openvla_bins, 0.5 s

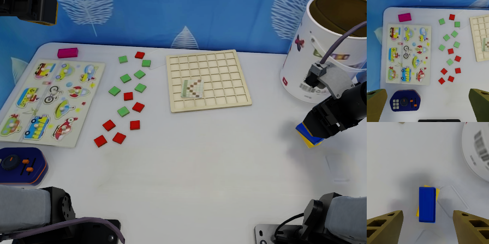R 293 -9 552, -18 26 95, 82 -49 29, 56. L -263 -164 405, 4 12 99, 100 3 -5, 94. Camera 539, -3 -55 -83

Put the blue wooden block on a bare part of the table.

129 137 136 129 128 128 152 128 128 128 128 128 128 255
